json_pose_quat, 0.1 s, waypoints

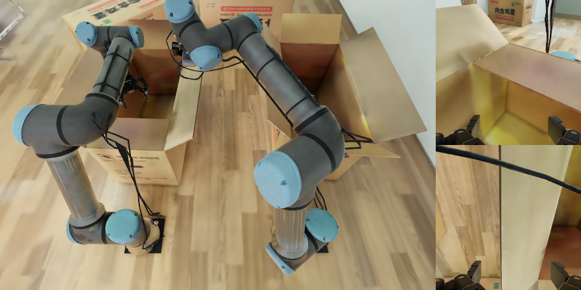R 567 94 487, 51 -2 -86, 4 100 0, 87. L 464 352 339, -71 -42 -56, -51 86 0, 87. Camera -182 -3 1037, 53 2 -85, 0 -100 -2
{"right": {"position": [0.567, 0.094, 0.487], "rotation": [0.264, 0.020, 0.964, -0.005], "gripper": 0.087}, "left": {"position": [0.464, 0.352, 0.339], "rotation": [0.454, 0.234, -0.850, 0.124], "gripper": 0.087}}

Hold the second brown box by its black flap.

{"right": {"position": [0.581, 0.166, 0.462], "rotation": [0.267, 0.019, 0.964, -0.005]}, "left": {"rotation": [0.454, 0.234, -0.851, 0.124]}}
